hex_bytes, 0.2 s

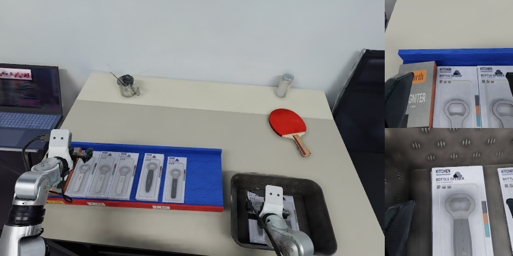R 236 701 264, 10 71 69, 99 1 -14, 79. L -341 604 392, -1 58 81, 100 7 -4, 79. Camera 774, 2 78 63, 100 -3 0

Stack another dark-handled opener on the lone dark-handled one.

7F17FF80F8057F67FB00E800800800800800800000
